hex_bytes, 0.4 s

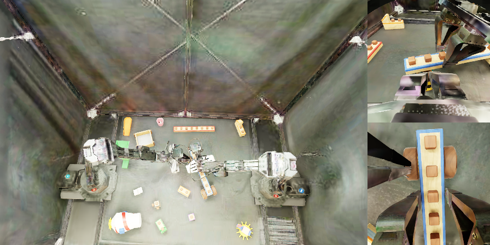R 94 1179 323, -8 94 33, 93 -4 35, 31. L 45 1181 349, 88 47 9, 10 -1 -99, 0. Camera 1244, 1 90 44, 100 -2 0

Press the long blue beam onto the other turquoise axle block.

7FE7FD8078058047F5FFF800800800800800800FFF
